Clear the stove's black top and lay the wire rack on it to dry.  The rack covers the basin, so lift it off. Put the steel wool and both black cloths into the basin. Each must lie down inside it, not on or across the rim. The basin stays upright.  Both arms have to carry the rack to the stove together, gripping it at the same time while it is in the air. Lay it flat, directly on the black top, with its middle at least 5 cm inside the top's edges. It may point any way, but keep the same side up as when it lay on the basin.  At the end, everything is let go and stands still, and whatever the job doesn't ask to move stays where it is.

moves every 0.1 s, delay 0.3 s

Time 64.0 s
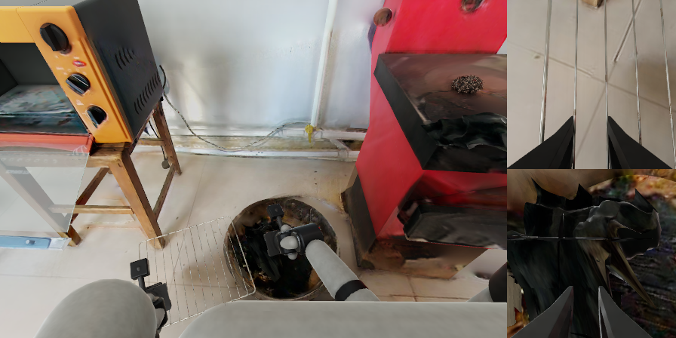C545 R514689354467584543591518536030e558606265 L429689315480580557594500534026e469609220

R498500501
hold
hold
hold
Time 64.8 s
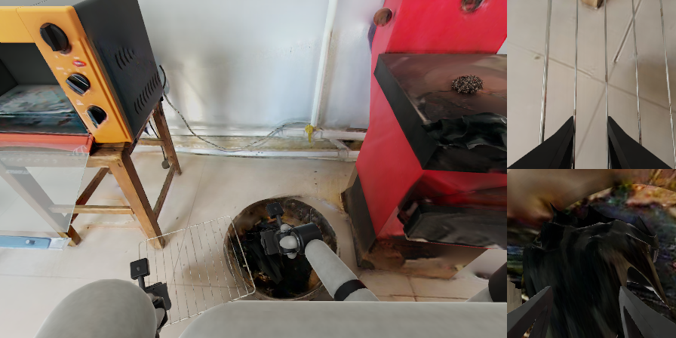C545 R513688355466583545591517537054e558606265 L429689315480580557594500534026e469609220

R500483500
R500466500
R500453500500499500500
R504452498500498499500
R511451498501493496536
R513448501503489495536
R518443508506486493523
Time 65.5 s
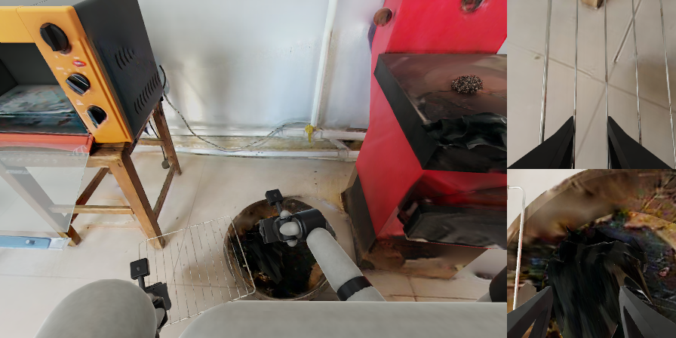C545 R513669358466582546591517537054e562606263 L429689315480580557594500534026e469609220

R521440512508484492505
R521441510508482492500
R523442510508482491500
R523442509507483490500
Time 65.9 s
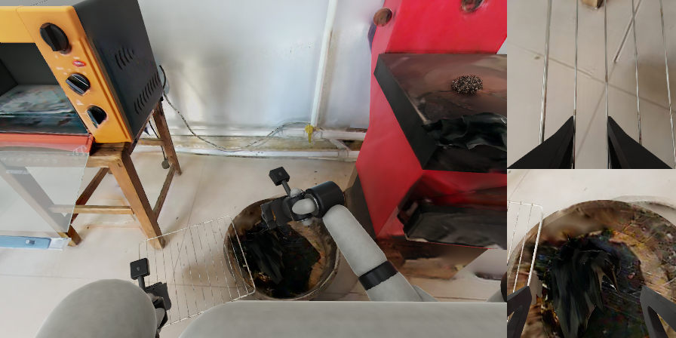C545 R519646360465581547584506553089e573602267 L429689315480580557594500534026e469609220

R523441509507483490500
R523440509506483490500
R524441508505484489500
R524439505503486487500
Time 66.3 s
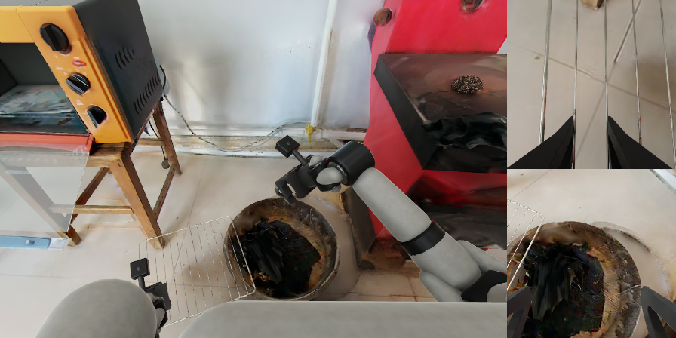C545 R527622365463579548569489571089e590588277 L429689315480580557594500534026e469609220

R524439503502487486500
R525438502500489484500
R527438501499490483500
R526436499498492482500e506409501
